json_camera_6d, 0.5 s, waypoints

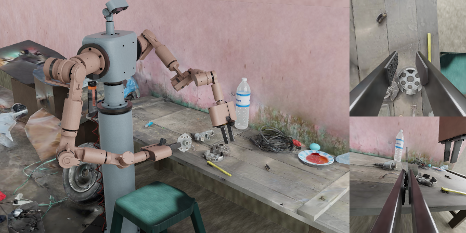R 16 147 1967, 82 -22 53, 56 8 -83, 3. L 269 116 1887, 24 97 4, -78 22 -59, 32. Camera 884, 0 -94 -34
{"right": {"position": [0.016, 0.147, 1.967], "rotation": [-0.133, -0.973, -0.188, 0.557, 0.084, -0.826], "gripper": 0.003}, "left": {"position": [0.269, 0.116, 1.887], "rotation": [0.580, -0.111, -0.807, -0.777, 0.222, -0.589], "gripper": 0.032}}

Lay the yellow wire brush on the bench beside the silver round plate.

{"right": {"position": [0.019, 0.181, 1.955], "rotation": [-0.635, -0.549, 0.544, 0.206, -0.799, -0.565], "gripper": 0.000}, "left": {"position": [0.268, 0.116, 1.885], "rotation": [0.577, -0.113, -0.809, -0.779, 0.224, -0.586], "gripper": 0.032}}
